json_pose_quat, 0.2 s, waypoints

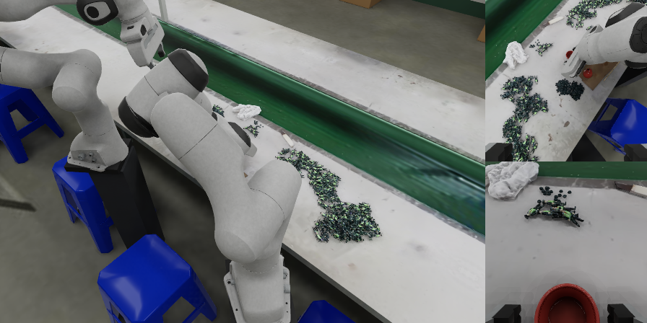R 354 27 26, 56 8 -83, 12 -99 -1, 61. L 212 237 376, 17 -20 -97, -80 -60 -1, 78. Camera -339 -629 941, 51 46 -73, 67 -74 -1
{"right": {"position": [0.354, 0.027, 0.026], "rotation": [0.025, -0.954, -0.057, -0.293], "gripper": 0.061}, "left": {"position": [0.212, 0.237, 0.376], "rotation": [0.054, 0.886, -0.444, 0.121], "gripper": 0.078}}

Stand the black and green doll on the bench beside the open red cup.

{"right": {"position": [0.357, 0.021, 0.053], "rotation": [0.021, -0.955, -0.087, -0.282]}}
